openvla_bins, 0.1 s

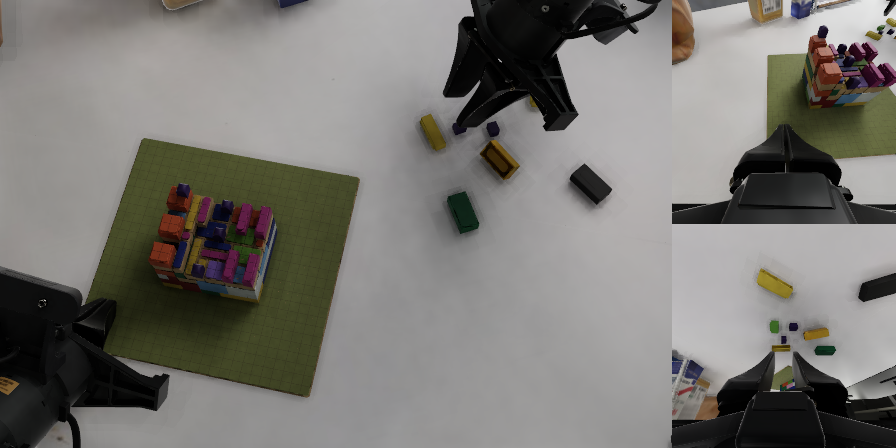R 109 -103 744, -40 55 73, 37 83 -42, 23. L -184 72 710, 23 -38 90, 96 26 -14, 0. Camera 688, -2 -40 -92

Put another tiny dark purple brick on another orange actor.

128 129 131 134 139 124 38 128 128 128 128 128 128 0
